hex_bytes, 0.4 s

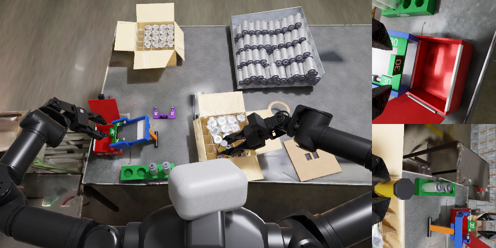R 127 971 391, -77 62 -11, -13 1 99, 22. L -352 1023 503, 52 85 10, -27 4 96, 53. Camera 1153, -1 89 46, 100 1 0

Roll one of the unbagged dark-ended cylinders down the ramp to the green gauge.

8148047F57F980F7FAFFF6ED7917A0574A3B2FA65B
